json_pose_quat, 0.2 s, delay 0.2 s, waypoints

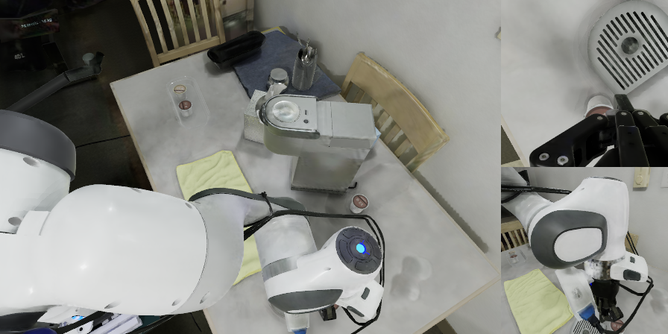R 487 -304 97, -2 -1 -100, 38 93 -2, 0. Camera 291 -336 888, 27 44 -86, 86 -51 0
{"arm": {"position": [0.487, -0.304, 0.097], "rotation": [0.008, -0.192, -0.981, 0.008], "gripper": 0.000}}

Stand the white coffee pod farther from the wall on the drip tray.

{"arm": {"position": [0.510, -0.318, 0.092], "rotation": [0.006, -0.192, -0.981, 0.006], "gripper": 0.044}}
